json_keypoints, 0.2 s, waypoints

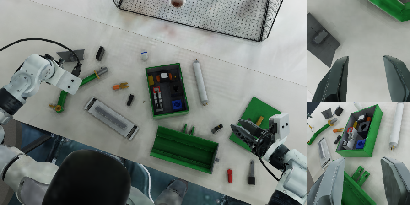R 296 -234 151, 41 84 -35, 62 -54 -57, 37. L 293 304 75, 24 15 -96, -96 21 -21, 33. Camera 83 -81 889, 26 10 -96, 33 -95 -1
{"right": {"points": [246.3, -334.6, 193.5, 278.5, -218.5, 167.2, 313.6, -249.2, 135.2]}, "left": {"points": [264.6, 286.7, 190.6, 267.7, 309.9, 69.9, 318.7, 298.7, 80.9]}}

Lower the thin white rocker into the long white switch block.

{"right": {"points": [248.2, -335.3, 194.6, 279.1, -219.0, 167.9, 314.0, -249.0, 136.2]}, "left": {"points": [256.2, 363.6, 184.4, 238.8, 401.1, 68.7, 289.1, 384.9, 68.0]}}
